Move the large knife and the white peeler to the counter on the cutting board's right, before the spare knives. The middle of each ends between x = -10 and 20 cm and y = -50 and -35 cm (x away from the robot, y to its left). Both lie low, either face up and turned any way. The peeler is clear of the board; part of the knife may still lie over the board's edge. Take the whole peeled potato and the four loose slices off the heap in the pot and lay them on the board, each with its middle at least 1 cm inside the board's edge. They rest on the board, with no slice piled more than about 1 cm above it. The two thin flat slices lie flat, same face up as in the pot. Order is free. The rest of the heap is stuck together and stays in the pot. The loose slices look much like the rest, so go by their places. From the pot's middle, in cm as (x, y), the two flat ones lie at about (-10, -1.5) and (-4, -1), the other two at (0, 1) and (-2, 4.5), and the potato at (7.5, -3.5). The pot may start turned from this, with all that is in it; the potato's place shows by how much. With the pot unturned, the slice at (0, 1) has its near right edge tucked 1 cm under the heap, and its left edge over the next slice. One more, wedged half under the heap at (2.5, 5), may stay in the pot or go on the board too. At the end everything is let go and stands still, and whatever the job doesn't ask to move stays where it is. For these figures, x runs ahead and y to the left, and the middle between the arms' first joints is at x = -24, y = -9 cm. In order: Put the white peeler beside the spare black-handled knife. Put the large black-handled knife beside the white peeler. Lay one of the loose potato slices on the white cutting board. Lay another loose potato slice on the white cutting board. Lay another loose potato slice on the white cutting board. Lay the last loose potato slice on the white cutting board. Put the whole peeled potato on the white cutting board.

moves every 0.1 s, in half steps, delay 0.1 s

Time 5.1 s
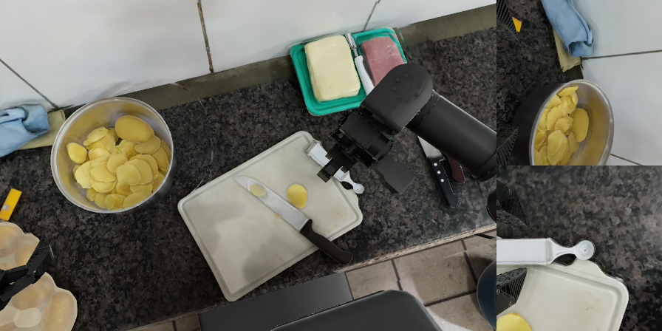C577 R551737303500600500433500426051e611657274 L394697267510561578599499488096e444679162

hold
hold
hold
R498500499500500500472
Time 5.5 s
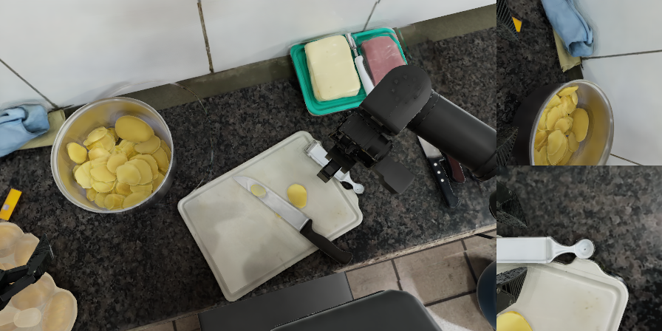C577 R552737304500600501433501426050e611656274 L394697267510561578599499488096e444679162

R499500497500500500472
R498500499500500500478
R500500500500500500488e509476513
R500486500500500500488e515462520
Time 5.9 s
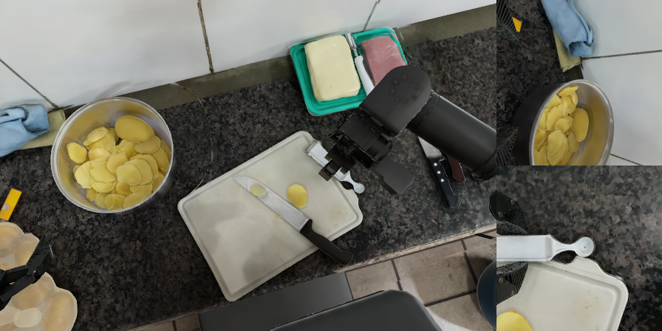C577 R551737303499600500433500426035e612655275 L394697267510561578599499488096e444679162

R505472503501500498488
R504462506
R502460505
R503476504e508472511
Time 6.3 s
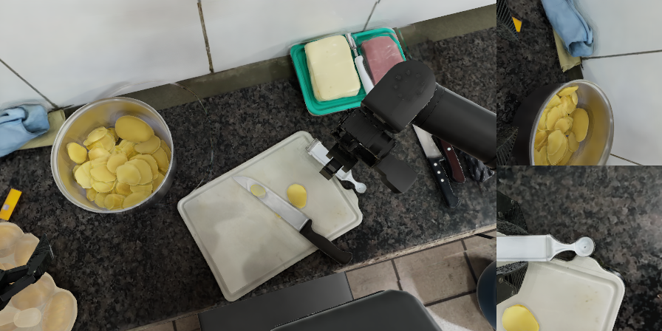C577 R551730303500600500433500426035e614649278 L394697267510561578599499488096e444679162

R502492505e505482509
R503498504
hold
hold
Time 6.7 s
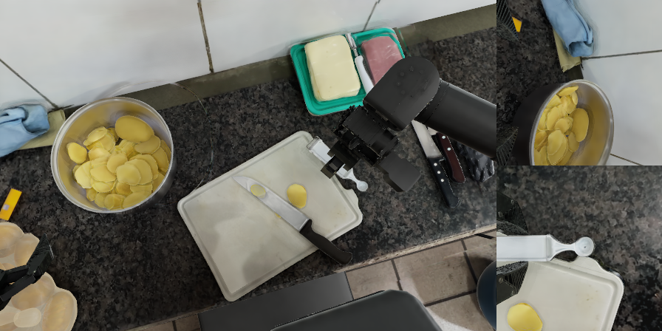C577 R551729303500600500433500426035e615646278 L394697267510561578599499488096e444679162

hold
R526498506500510500490
R552498512500520500490
R587500517498534499490
R605500517498542499490
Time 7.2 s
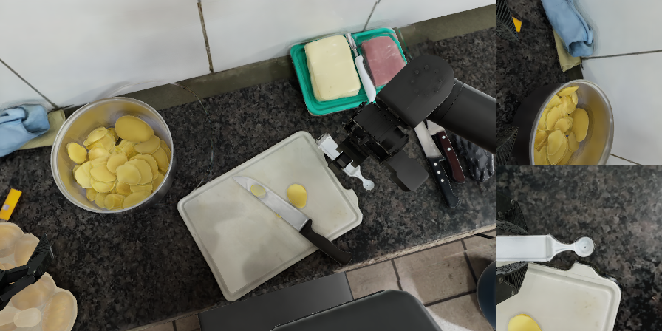C577 R560729306500600500424500436035e622644275 L394697267510561578599499488096e444679162

R618504521500546500490
R621508520500544500490
R619514519499542497490
R609518517499542497490
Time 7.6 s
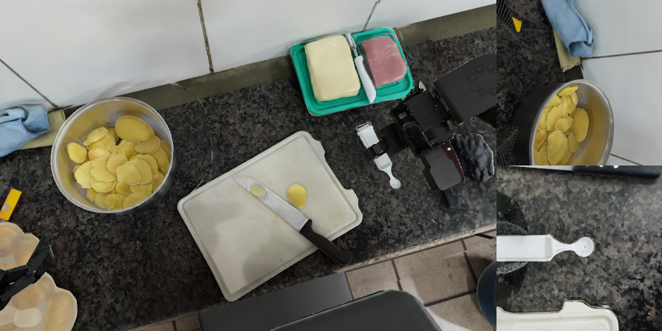C577 R582730311499600501407499462035e634639267 L394697267510561578599499488096e444679162

R575528509499528497490
R546538502499512497490
R514534498
R504528497
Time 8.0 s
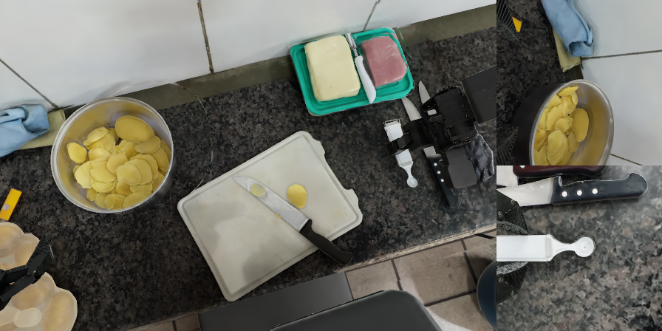C577 R593735313501600501403501474035e638637263 L394697267510561578599499488096e444679162

R495516496499500502516
R495508496497500501516
R499502497498500499513
R498502499500500500506
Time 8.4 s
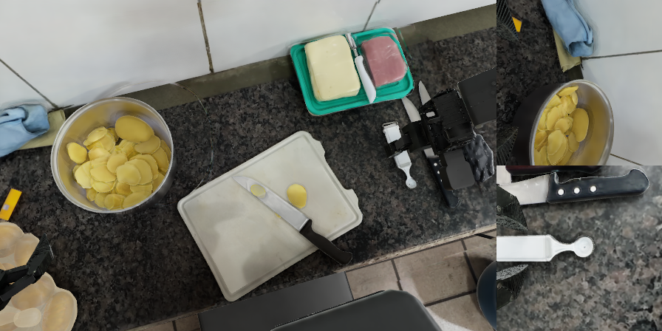C577 R593737312500600500403500475048e638638263 L394697267510561578599499488096e444679162

hold
hold
hold
hold
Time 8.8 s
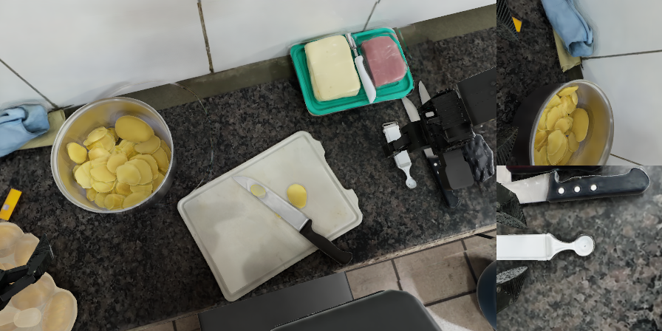C577 R592737312500600500403500474049e638637263 L394697267510561578599499488096e444679162

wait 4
R500474500
R500450500
R476434484502492501500
R452430466502484501500
R424454441500474500500
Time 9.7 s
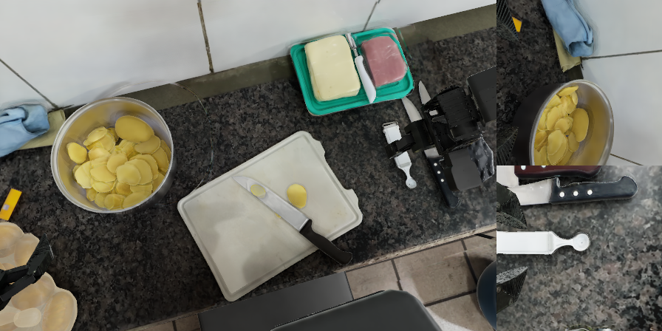C577 R588726308500600500405500470049e639635262 L394697267510561578599499488096e444679162

R409480430500468500500
R396494417499466502505
R394494416499466502505
R395494414499466502506
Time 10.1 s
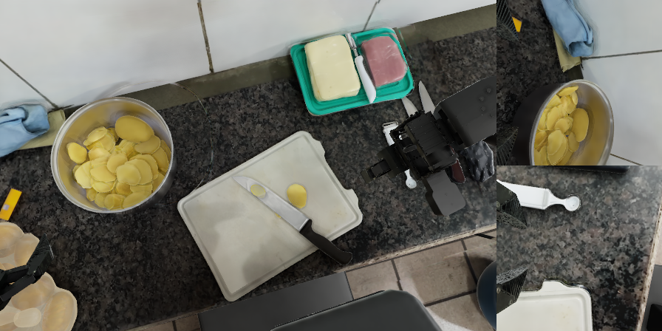C577 R567723291501600500415501448053e635640265 L394697267510561578599499488096e444679162

R394492416498466504500e450558521
R394492416498466504500e440560524
R392494411498466504500
R397498413499464502500
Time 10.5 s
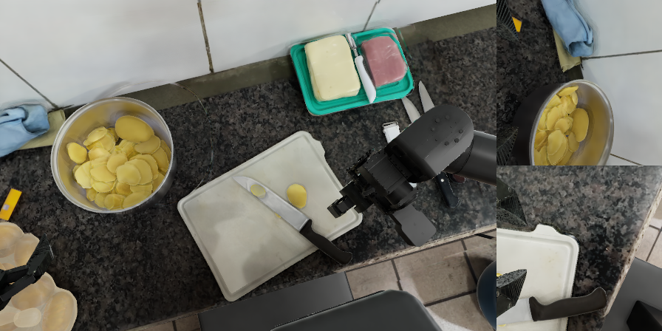C577 R548722275501600501429501430056e624650270 L394697267510561578599499488096e444679162

R402500422499464502500
R432518448499478502500e439516531
R460532472499492502500e468500520
R490520498
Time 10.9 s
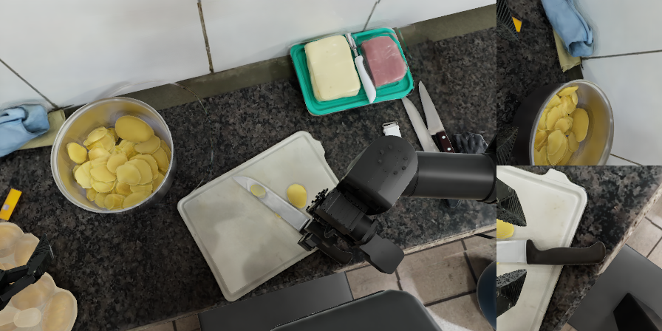C577 R537726266500600500438500422056e614655273 L394697267510561578599499488096e444679162

R496506498
hold
hold
R497518501
R495536502499498502500
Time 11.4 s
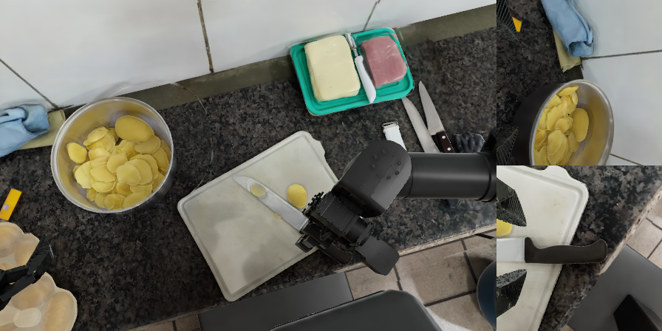C577 R536727267500600501438501422056e613655274 L394697267510561578599499488096e444679162

R497544496
R500544496
R501538494e494506499
R501532494e493504501
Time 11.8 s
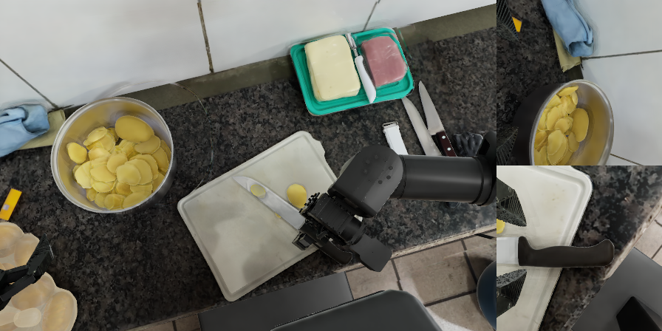C577 R536736266499600500439499421056e612657273 L394697267510561578599499488096e444679162

R500516500
R500506500
hold
hold
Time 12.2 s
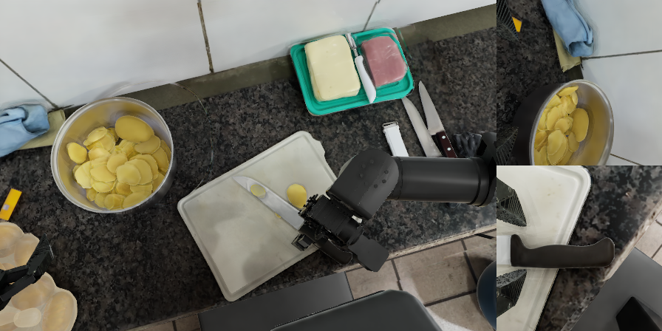C577 R536738267499600500439500421056e612657273 L394697267510561578599499488096e444679162

hold
R500500496500498500472
R499500497500498500472
R499500497500500500478
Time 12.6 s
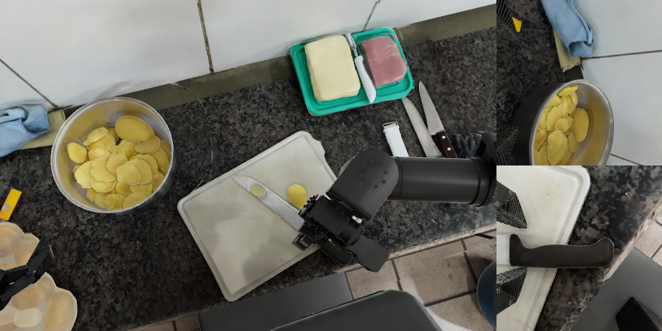C577 R536738266499600500439500421042e612657273 L394697267510561578599499488096e444679162

R500500500500500500487
R500486500500500500487
R500472500500500500487
R500460504
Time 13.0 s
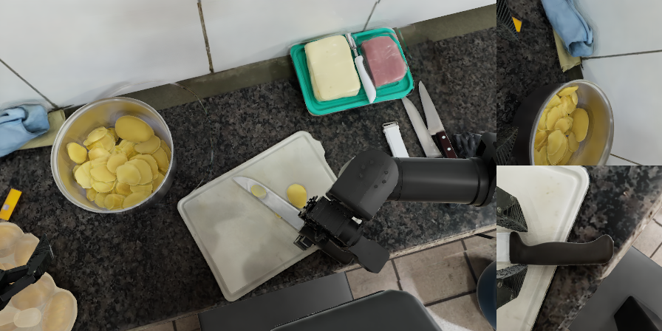C577 R536736265500600499439499421042e612657273 L394697267510561578599499488096e444679162

R500458509
R498474508
R498490508
R502496505e498490508
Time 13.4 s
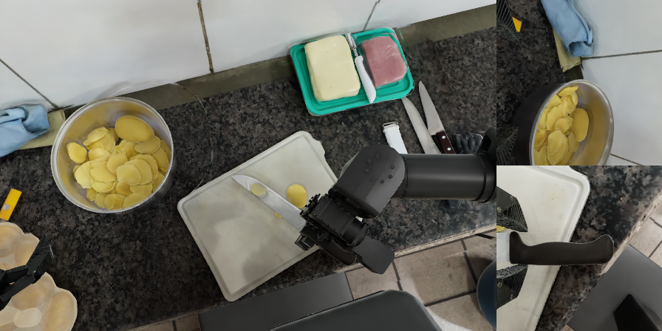C577 R536731266499600500439499421042e613655274 L394697267510561578599499488096e444679162

R502496505
R501496507
R500498504
hold
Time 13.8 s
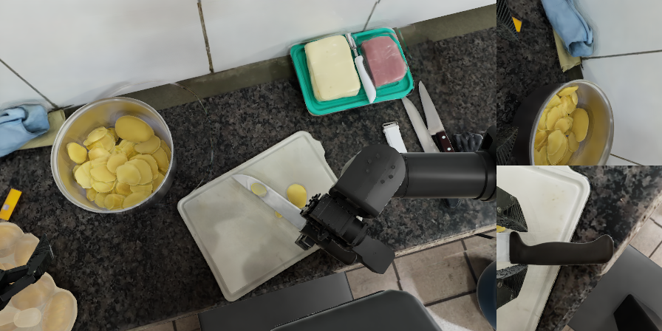C577 R536731266499600500439500421042e613654275 L394697267510561578599499488096e444679162

hold
hold
R529500509501512498490
R556500518499522497490
R595502528498536499490
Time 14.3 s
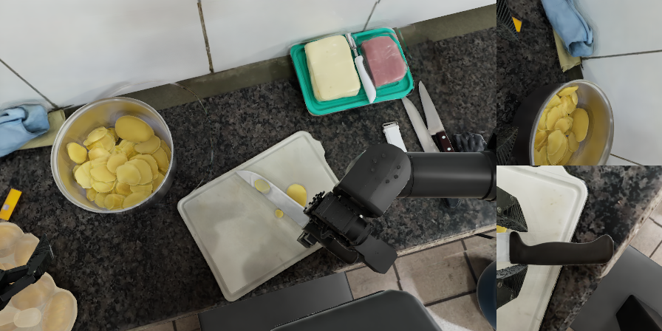C577 R541730268500600500433500425042e619651272 L394697267510561578599499488096e444679162

R617502534500546500490
R635506538502550496490
R634508535499548497490
R630512533499548497490
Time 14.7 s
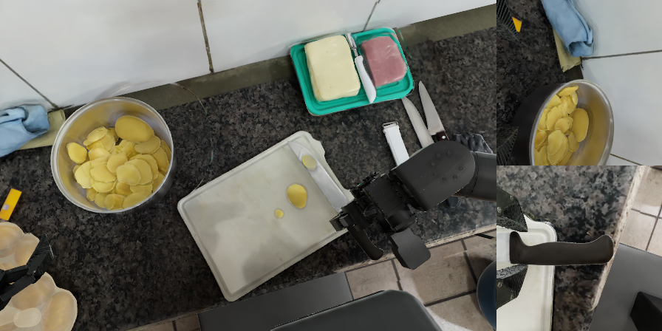C577 R563731275498600500413498451042e637639262 L394697267510561578599499488096e444679162

R629516535500548496490
R596528521499532497490
R565536513500520496490
R527534499499510497490
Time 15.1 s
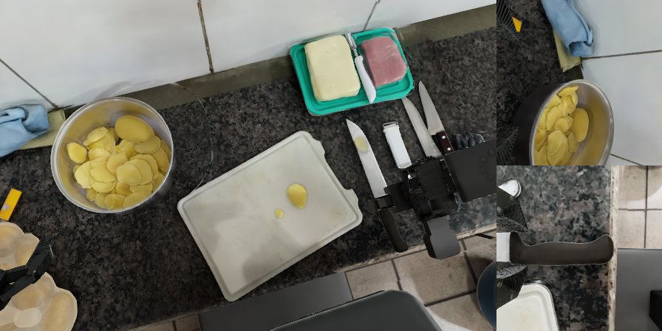C577 R581736281500600501404500473042e646629254 L394697267510561578599499488096e444679162

R511530496
R501518494497500501515
R498508495497500501515
R497502496498500499513
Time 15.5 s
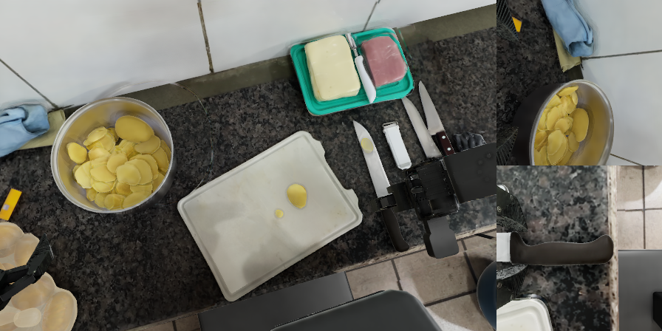C577 R583739281500600500403500475050e647630253 L394697267510561578599499488096e444679162

R497502496500500500506
R497502496
hold
hold
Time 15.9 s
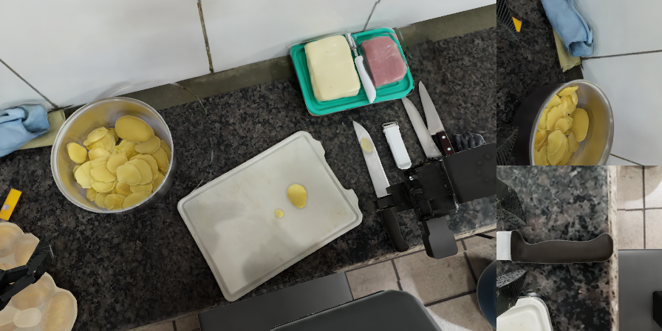C577 R583739281500600501403500475055e647630253 L394697267510561578599499488096e443679162

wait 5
R500476500 L512500508495512506500
R500452500 L524500516492524512500
R511416510 L540502528486538520500
R520392514 L549508532482546524500
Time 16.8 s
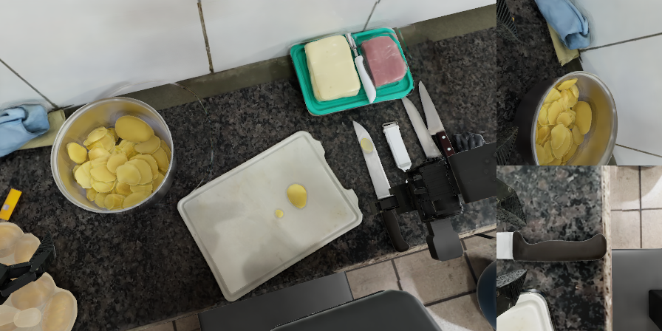C577 R583731279500600499403500475055e648624251 L398697270516566573596506473096e437675162

R549390528 L555506537482552529500
R570398534 L554506535480554528500
R583410535 L554506535480554528500
R583418535 L549504537482552529500
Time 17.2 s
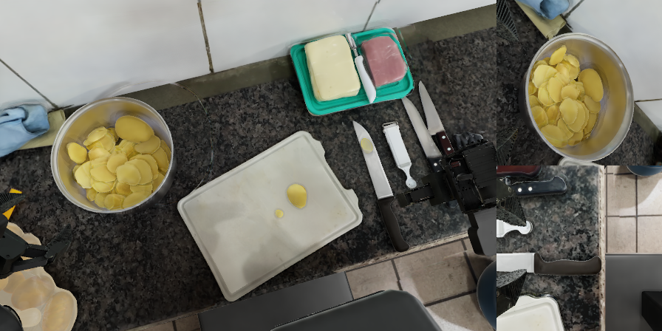C577 R595711283500600499403500474055e652612244 L409698278526579555577518438096e421665167

R565440527 L548508534480552528500
R547456522 L544510532480554528500
R521478512 L544514532482554529500
R506490510 L544516534482552529500
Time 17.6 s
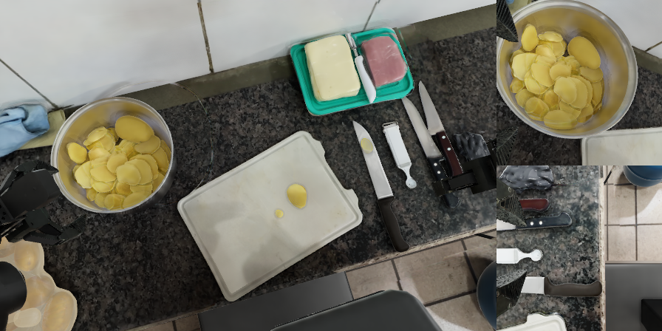C577 R605702286501600500403501475055e653604239 L419700284526591533544520412096e408653179

R497496501 L544524534481552531484
R497496501 L542528538484552530484
R499498502 L544536539483554527474
R499498502 L541540535483552527480
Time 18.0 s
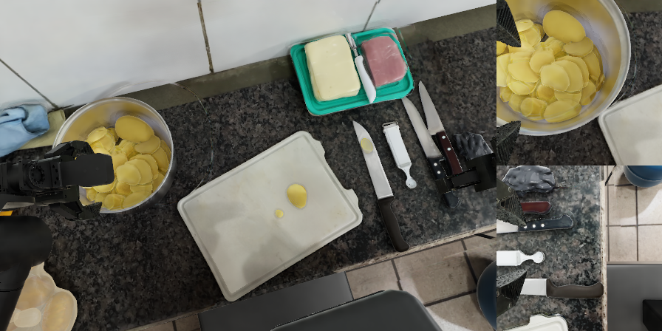C577 R605702286500600500403500475055e654604238 L427707289514598512504512401079e405649197

L533540529483548525478e518506584
L528540525484546524485e517496577
L514544518490526515491
L512548512498508504500
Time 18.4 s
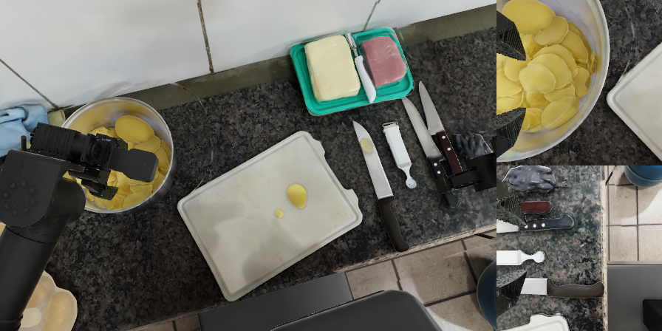C577 R605702286500600500403500475055e654604238 L433716294500600500475500403058e409652210

L503530504
L502512496
hold
hold
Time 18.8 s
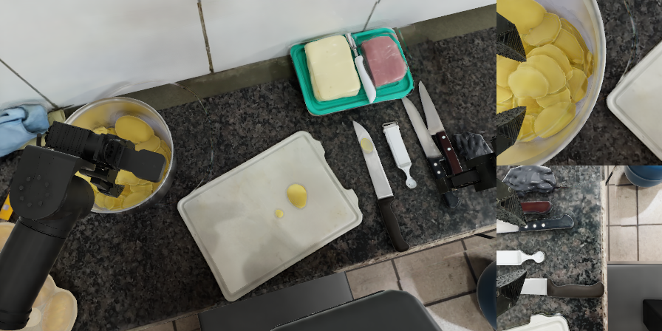C577 R605702286500600500403500475055e654604238 L433720295500600501475501403057e410653212

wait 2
L502504501
L501508503
L502512501
L500510500
L501510498e492484507
L500512500e492482507
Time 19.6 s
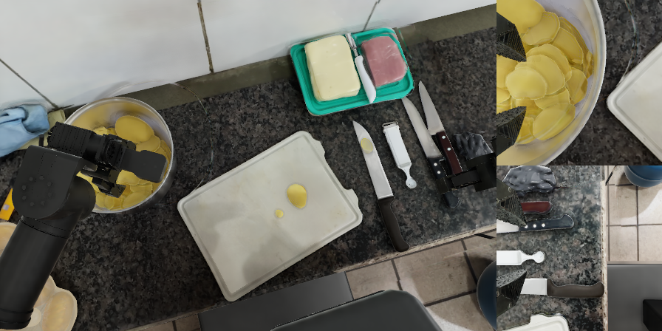C577 R605702286500600500403500475055e654604238 L434722295501600501474501403057e410653212

L496508500
L499506502
L497508501
L499508502
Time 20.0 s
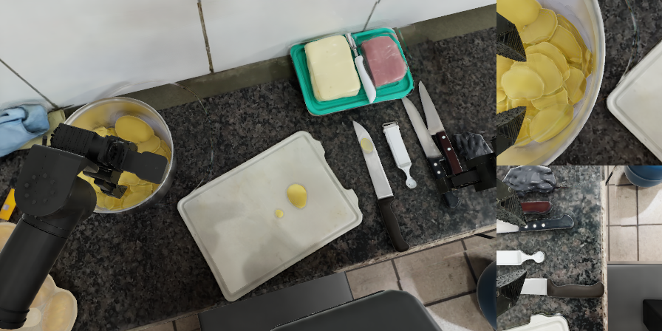C577 R605702286500600500403500475055e654604238 L433723295500600501474501403057e409651212

L500508500e495488506
L501508498e495488506
L494506499
L497506501
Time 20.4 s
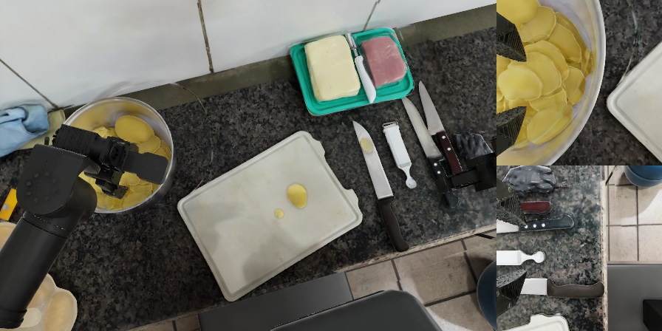C577 R605702286500600500403500475055e654604238 L434725295500600500474501403057e409650213

L498508499
L500500500
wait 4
L500498500
L500494500
L500494500500500500480
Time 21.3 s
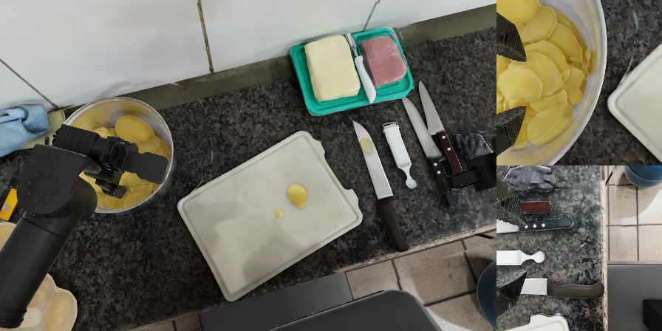C577 R605702286500600500403500475055e654604238 L433725295500600500474500403057e409650213

L500496500500500500480
L499498502500500500484
L498500499500500500493
L499492497500500500494e492484503
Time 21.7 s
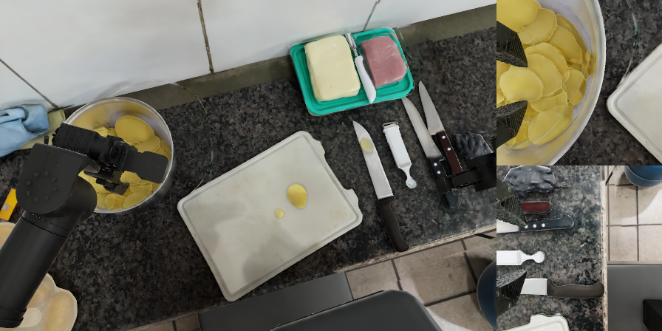C577 R605702286500600500403500475055e654604238 L434724295500600501474501403044e408649213

L499482497500500500494e490480502
L496468503500500500504
L498462504
L497474505
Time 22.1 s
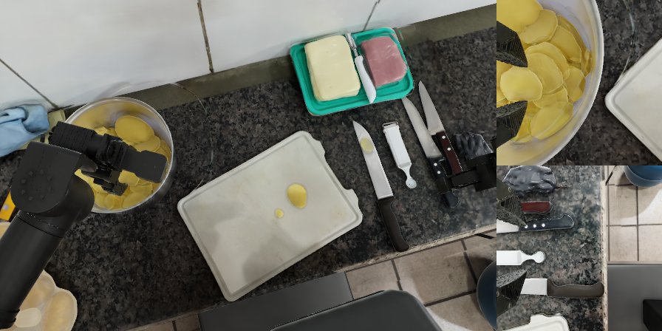C577 R605702286500600500403500475055e654604238 L434720294501600499474500403044e407647213

L498490504
hold
hold
L518474500
L536450499
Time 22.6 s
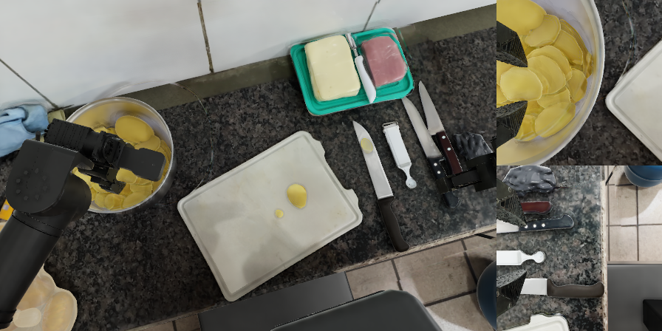C577 R605702286500600500403500475055e654604238 L434717294501600499475499403044e407646214

L566426501
L586418501
L611434500
L621454498e525492563
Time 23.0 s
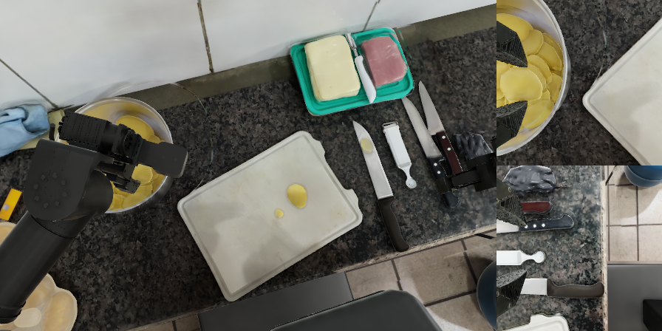C577 R605702286500600500403500475055e654604238 L450703294500600500476500403044e410646220

L628496492e535498566
L622522494
L618556490
L610574488
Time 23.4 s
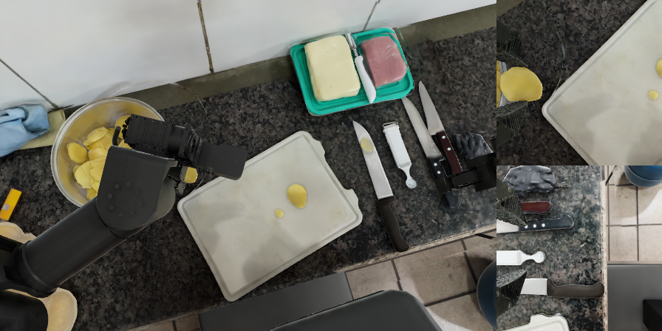C577 R605702286500600500403500475055e654604238 L474706293501600501475501403044e418649231

L599588487e560526546
L597592487e563522545
L579584491
L571582492
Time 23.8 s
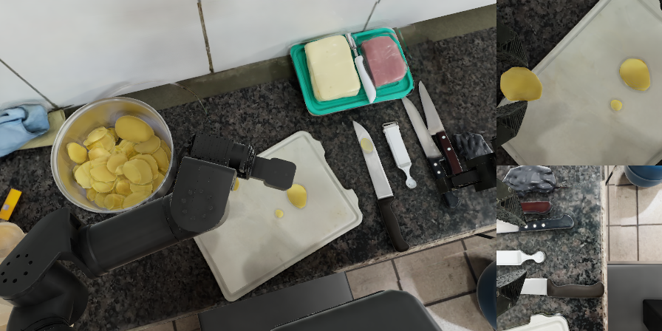C577 R605702286500600500403500475055e654604238 L493724291501600501475501403044e430656238

L542574491
L520566492e524514505
L504546497e511502505
L499528502
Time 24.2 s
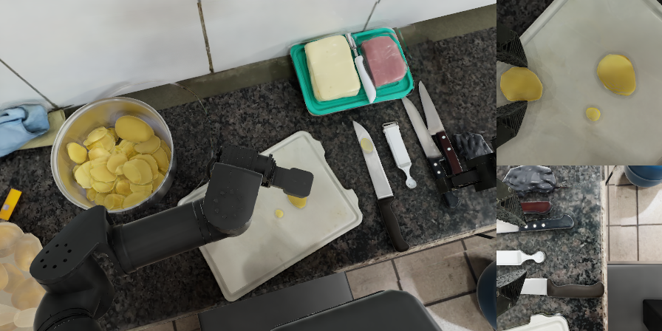C577 R605702286500600500403500475055e654604238 L499737289501600500475500403044e436660240

L498510504501500503514
L501504498499500502512
L502500501500500500509
hold
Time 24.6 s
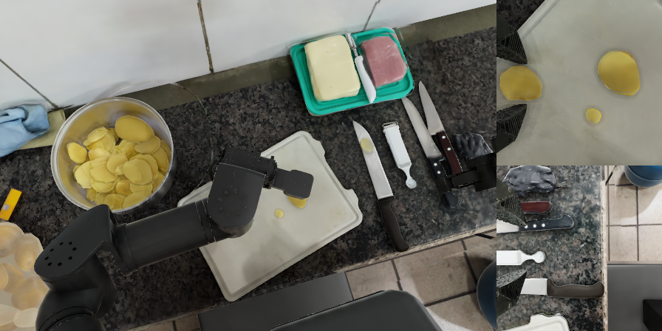C577 R605702286500600500403500475055e654604238 L499738290500600500475500403054e437660240

hold
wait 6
L496476500
L488452501
L457428511502490501500
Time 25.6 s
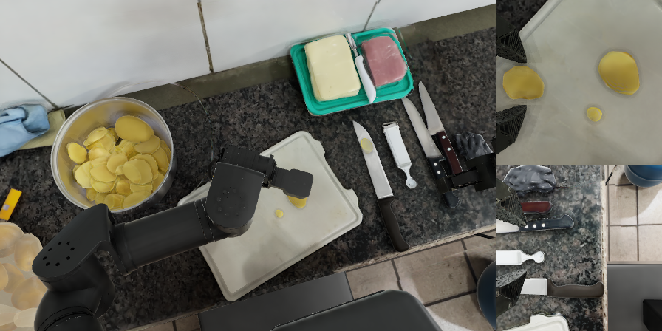C577 R605702286500600500403500475055e654604238 L498734290500600499474499403054e434658240

L429418515502482501500
L411412520503478499500
L409412519503478499500e434430489
L405414519502478501500e437422488
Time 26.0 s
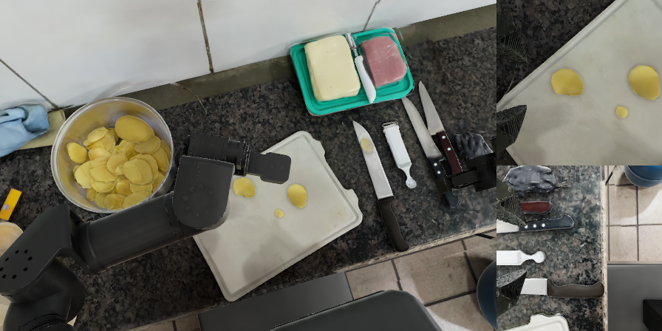C577 R605702286500600500403500475055e654604238 L482718292501600499489499401054e424649238

L400412523504478502500
L391430524502476501500
L387446524502478501500
L380486520502478501500e455464454
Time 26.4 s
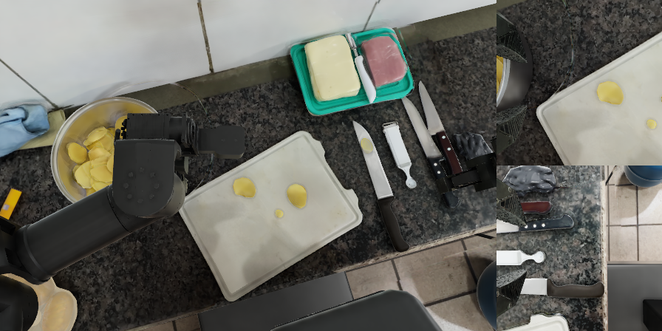C577 R605702286500600500403500475055e654604238 L461704296500600500504500400054e414639233

L378518519502478501500e462476453
L377544517499478502508
L384556516500476500508
L400562510498478499511
